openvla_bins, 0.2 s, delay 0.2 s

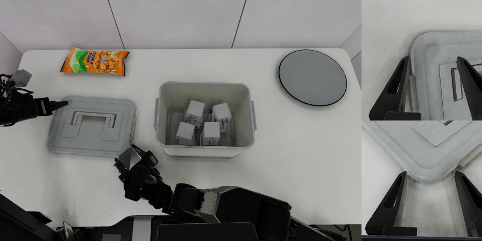R -159 100 667, -63 -46 63, 73 -63 27, 57. L -382 -55 708, 41 -25 88, 90 -1 -43, 57. Camera 673, 0 -38 -92

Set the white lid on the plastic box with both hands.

128 128 129 128 130 128 149 128 128 128 128 128 128 153
